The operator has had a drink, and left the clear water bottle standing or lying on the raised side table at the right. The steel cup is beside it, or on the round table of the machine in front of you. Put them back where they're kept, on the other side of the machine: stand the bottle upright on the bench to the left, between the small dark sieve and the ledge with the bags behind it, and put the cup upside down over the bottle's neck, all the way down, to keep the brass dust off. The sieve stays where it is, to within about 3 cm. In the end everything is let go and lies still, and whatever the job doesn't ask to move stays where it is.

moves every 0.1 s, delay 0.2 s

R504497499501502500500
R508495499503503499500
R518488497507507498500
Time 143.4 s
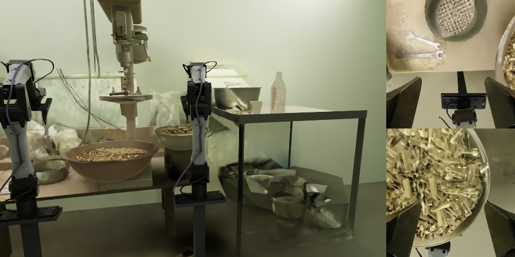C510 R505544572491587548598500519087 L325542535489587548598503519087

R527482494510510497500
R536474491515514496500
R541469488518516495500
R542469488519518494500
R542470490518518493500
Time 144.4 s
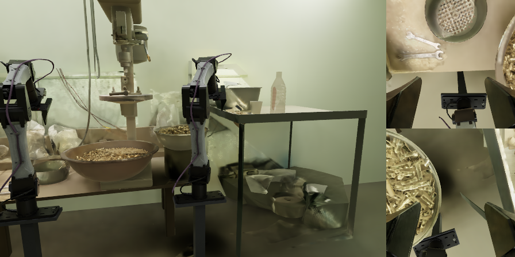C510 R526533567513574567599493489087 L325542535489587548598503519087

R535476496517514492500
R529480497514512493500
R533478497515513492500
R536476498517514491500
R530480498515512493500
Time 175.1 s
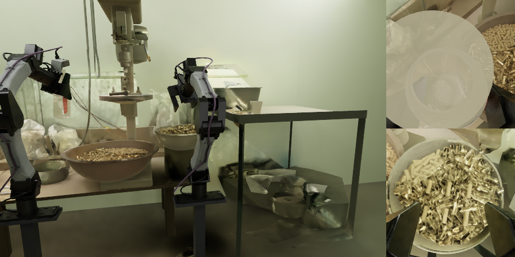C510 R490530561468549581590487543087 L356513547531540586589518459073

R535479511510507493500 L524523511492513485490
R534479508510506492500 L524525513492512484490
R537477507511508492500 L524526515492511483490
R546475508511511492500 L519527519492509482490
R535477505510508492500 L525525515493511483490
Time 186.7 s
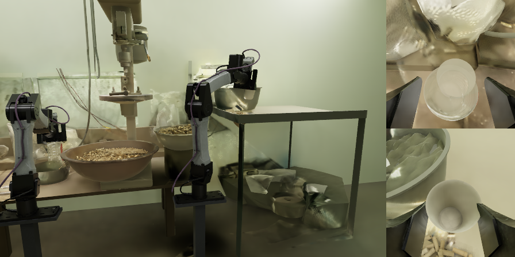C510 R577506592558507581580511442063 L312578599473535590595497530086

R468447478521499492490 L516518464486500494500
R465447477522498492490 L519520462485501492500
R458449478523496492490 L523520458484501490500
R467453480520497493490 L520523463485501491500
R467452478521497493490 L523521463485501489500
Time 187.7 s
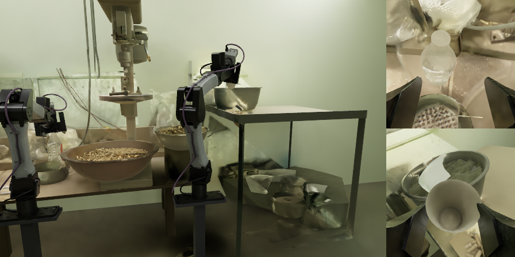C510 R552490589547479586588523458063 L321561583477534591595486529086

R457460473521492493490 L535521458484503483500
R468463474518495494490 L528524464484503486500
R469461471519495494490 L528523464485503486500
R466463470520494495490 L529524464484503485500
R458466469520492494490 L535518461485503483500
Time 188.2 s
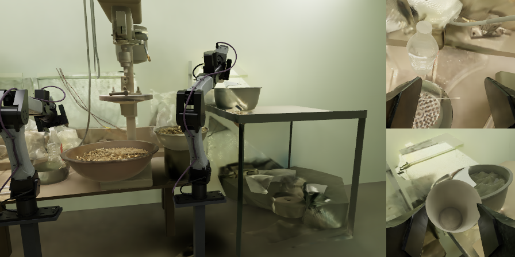C510 R539483586537465586592524470063 L329554576483535592593475527086

R457464465521491494490 L537511459487504482500
R459462462522492493490 L537508459488504482500
R461463460522492493490 L536508460488504482500
R462466459522493493490 L536507462487505482500
R465468457521493494490 L536505463488505482500
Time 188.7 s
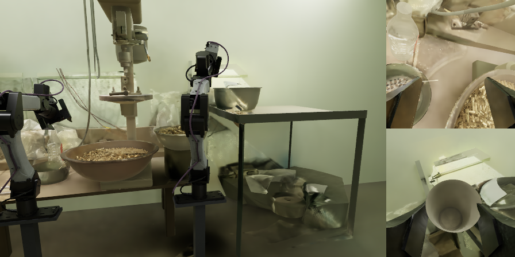C510 R521476582522450584596524489063 L340547566492535593589460523086

R467470456521493494490 L535503464488505482500
R469471452521494495490 L536503464488506482500
R471473450521494495490 L535502465488506482500
R473474449520494496490 L535502466488506482500
R488478459516498497490 L525511472487504487500
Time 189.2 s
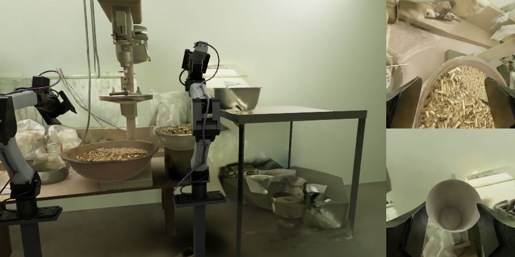C510 R503470574504435576598519510063 L352537557504533594581443516086

R490480458516498498490 L524511473488505487500
R488484457516497498490 L525510472488506487500
R480485452516494497490 L530504470488507486500
R491487460514498498490 L523507474488506489500
R496486458514499499490 L523505474489506489500
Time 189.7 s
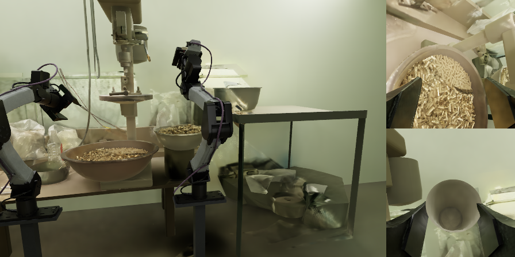C510 R490464563493424565596513526063 L362529550515529595571430510086

R495489457515498499490 L524507474488506488500
R488490453515494499490 L529503471488508487500
R488490451516494499490 L530498469489509487500
R490490451516494500490 L528497468489510487500
R493492454516496500490 L527499470488510488500
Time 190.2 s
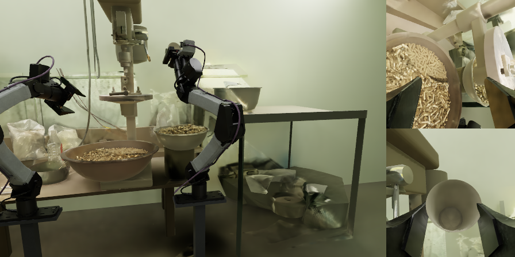C510 R480461551484417553592507539063 L371521544526523594562421502086

R492495457514496499490 L527500470487510488500
R490496459514496499490 L528501470487511489500
R488497461514495499490 L526502471487510490500
R484500464514495498490 L524502471487510490500
R478503464514494496490 L522501472487510491500
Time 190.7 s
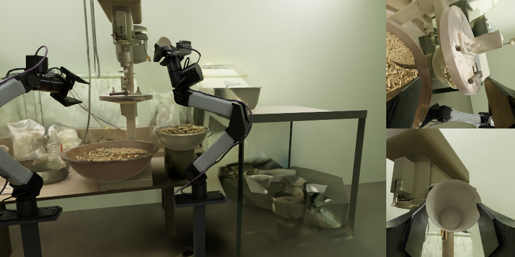C510 R470458533476409534582500557063 L384507533544513589545411491086

R475504462515493495490 L520501473487509492500
R485503472512497496490 L513510482487506496500
R486503471512496497490 L512511483487506497500
R485504468512494498490 L512511482487506498500
R480506461513491498490 L516504476488508496500
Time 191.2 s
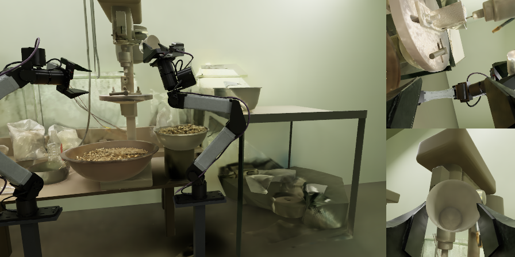C510 R459458521470407520573490567063 L393496522559504581528405484086

R484506470512494497490 L511509483489505499500
R485507470512495497490 L510510484488505499500
R486507467512493498490 L512508483488505499500
R483509460513490498490 L516504478488508498500
R486509461512491499490 L517502478488508498500
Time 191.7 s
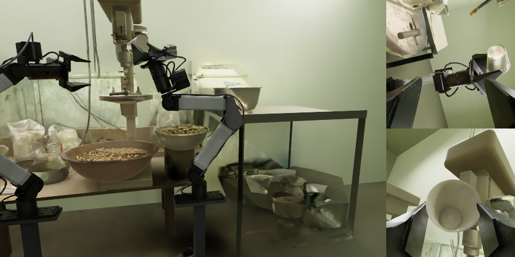C510 R449460510465406506564481575063 L398487511569496573514403481086

R487511464512492499490 L519504483487507499500
R490510468511493499490 L521506487487507501500
R498506479509496500490 L525508492487505502500
R507501488506499502490 L527511496487503504500
R510499495505501502490 L527513498488502505500
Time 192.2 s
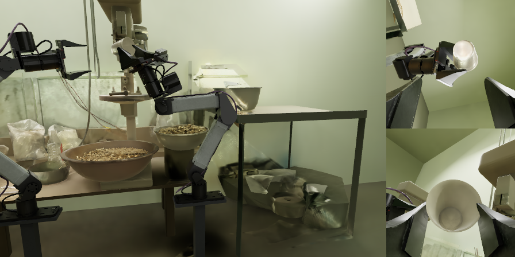C510 R439464496461408491551471581063 L403475497580486559496402482086

R509500496504502502490 L523515503490500506500
R508501497504502501490 L520517505491498506500
R508501498503502501490 L519517505493498507500
R507500498 L518517504494498507500
R508498499 L517517506495498507500
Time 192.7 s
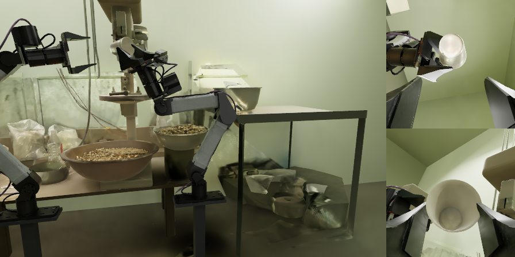C510 R439465494462408488550469581063 L410470492583485553488401490086

R507498500 L517519505495498507500
R503499500 L517518505495499508500
L518517503495499508500
R496502500 L518518504496499508500
R497502500 L516523504496499509500
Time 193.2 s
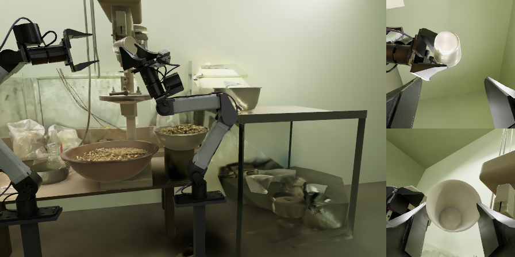C510 R442464494464408487552469580063 L412467491583483553485401493086

R497502500 L514525506497498510500
R497501500 L513525506497498510500
R498501500 L513525505497499510500
L513526505497499511500
L513526505497499511500
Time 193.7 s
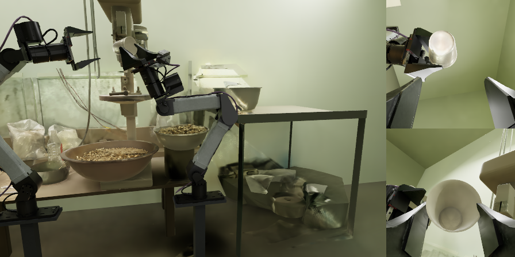C510 R442464494464408487552469579063 L413465491583482553483402494086

L512526505497499511500
L510524504497499510500
L505519502498500508500
L502513500499500505500
L500508500499500503500
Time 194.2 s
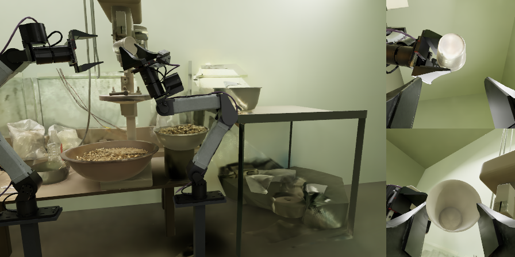C510 R442464494464408487552469579063 L416469492583488554489401496086

L500505500
L500503500
hold
hold
hold
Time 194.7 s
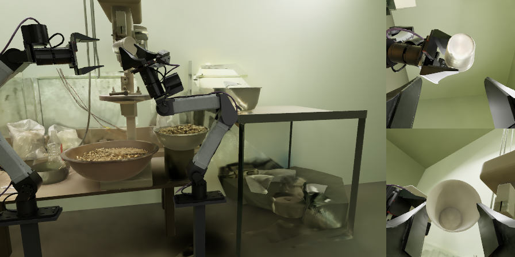C510 R441464494464408487552469579063 L417472492584492554493400497086

hold
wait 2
L505495501500499499500
L511491502500497499500
L521485505500495499500
L529480510500493498500
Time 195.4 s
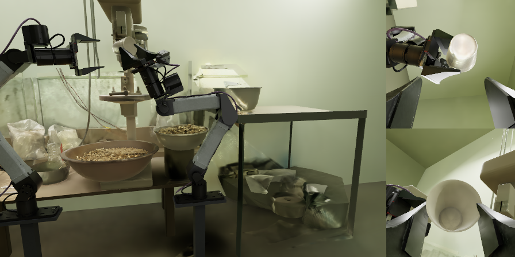C510 R441464494464408487552468579063 L418472492584493554493400497086

L521484511500494498500
L516487514501495498500
L512487514501497497500
L507479513502497494500
L504480511502498494500
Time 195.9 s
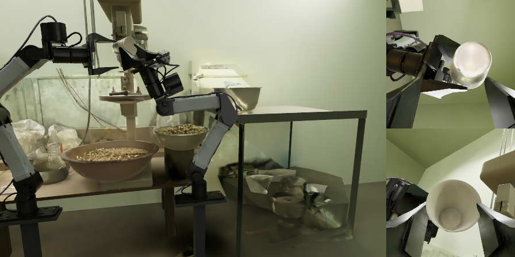C510 R441464494464408487552468579063 L431473495582498558498400499086

L506483510502499495500
L506483510502500495500
L507485509502501496500
L507485506502502496500
L506485505502502495500
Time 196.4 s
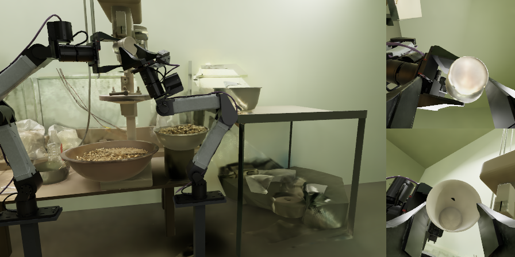C510 R441464494464408487552469579063 L434471499579497561497400498086

L505485505502502495500
L505485505502501495500
L504485504502501496500
L502485502502501496500
L500486502502501496500
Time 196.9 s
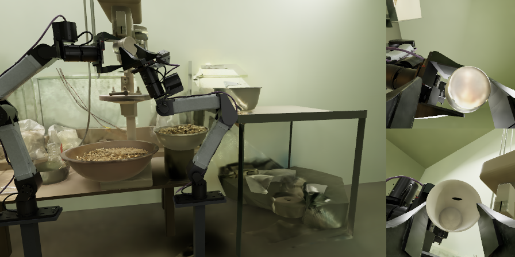C510 R441464494464408487552469579063 L437471501580497561497400498086

L498486501502502496500
L498486501502502496500
L498487501502501496460
L498489500501501496460
L500493499501501498460
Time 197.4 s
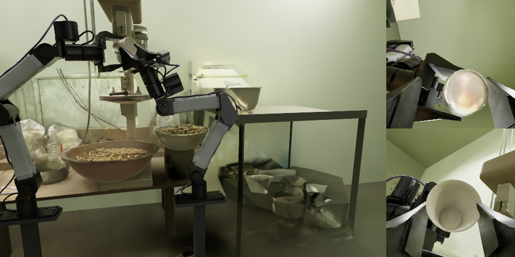C510 R441464494464408487552469579063 L437469502580496560496400498078

L502500500500501500460
L501500500500501500460
L501500500500501500460
hold
hold
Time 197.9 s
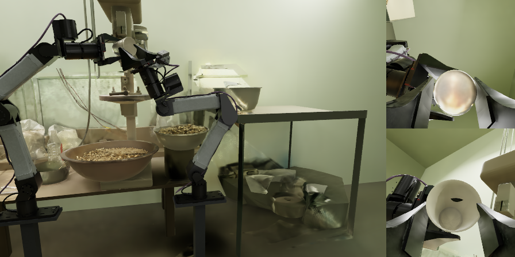C510 R441464494464408487552468579063 L437467502580493560493400497053

hold
hold
R501499500500499500524
R500499500500499500524
R500499500500500500522
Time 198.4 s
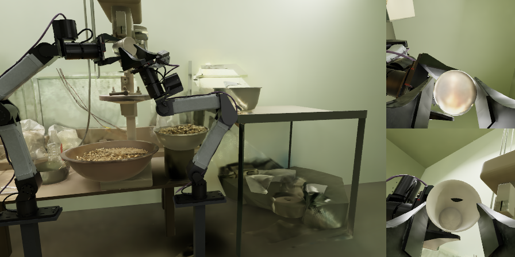C510 R441464494464408487552468579064 L437467502580493559493400497053

L498499500
L496497500
L495497500
L495497500
R502503501 L493497499
R503507500 L491497498
R505515501 L485499496
R508522502 L479500493501498500490
R512529504 L467506497502496504490
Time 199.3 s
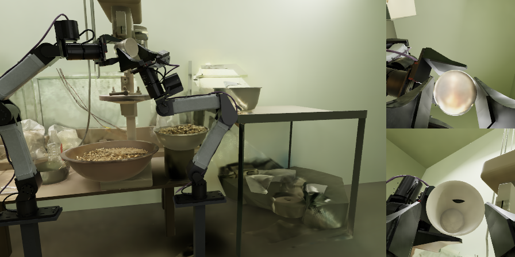C510 R441465494463408487551468580086 L438468502581494558494400497053

R518530505 L460512502503494508490
R520527506500501503500 L458522510503492514490
R520523505500500504500 L459531515503491518490
R518519505499500505500 L464536516503492521490
R516518505499500504500 L468540513502493522490
